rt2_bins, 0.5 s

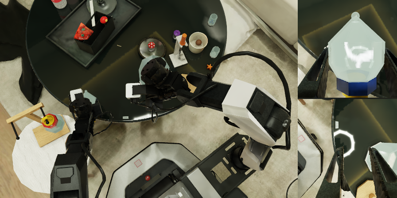R 374 -140 216, 41 41 -82, 81 -57 12, 30. L 526 22 55, 67 -29 -68, -38 -92 1, 66. Camera 167 -18 992, 23 -17 -96, -59 -81 0

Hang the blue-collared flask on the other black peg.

0 128 128 128 128 128 128 180 116 116 132 90 170 165 125
